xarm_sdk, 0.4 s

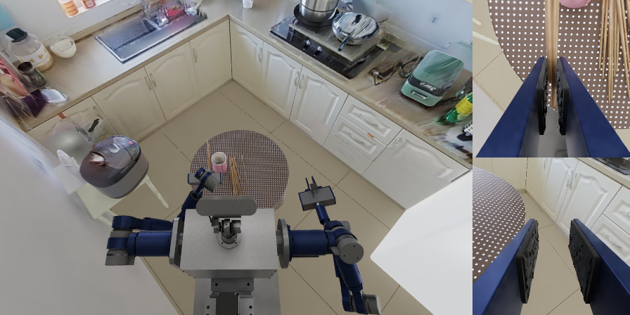R 383 -392 171, 92 2 -39, 13 -96 25, 24. L 380 135 166, 30 1 -95, 3 -100 0, 6. Camera -181 -37 1381, 50 2 -86, 0 -100 -2
right.set_servo_cartesian([382.7, -391.9, 170.6, 148.0, -62.3, 36.5])
right.set_gripper_position(238)
left.set_servo_cartesian([379.9, 134.5, 165.9, -179.9, -17.6, 1.7])
left.set_gripper_position(60)

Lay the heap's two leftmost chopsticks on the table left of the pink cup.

right.set_gripper_position(236)
left.set_servo_cartesian([401.1, 183.5, 47.5, -178.6, -3.7, -0.4])
left.set_gripper_position(0)
